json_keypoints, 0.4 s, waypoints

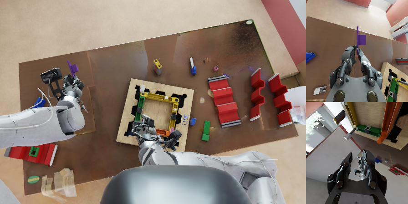R 364 63 172, 75 22 -62, -65 42 -63, 29. L 530 354 141, 84 18 -51, 34 -91 25, 5. Camera 190 16 1005, 28 1 -96, 4 -100 0
{"right": {"points": [273.4, 37.1, 247.0, 379.6, 52.6, 187.9, 347.7, 73.4, 156.7]}, "left": {"points": [429.2, 332.5, 202.8, 534.2, 342.7, 144.4, 525.7, 365.1, 138.3]}}

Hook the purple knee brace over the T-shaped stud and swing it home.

{"right": {"points": [278.8, 26.1, 262.3, 394.2, 48.3, 227.2, 369.3, 52.2, 183.8]}, "left": {"points": [396.8, 257.5, 221.6, 512.1, 233.7, 196.4, 512.3, 251.8, 187.9]}}
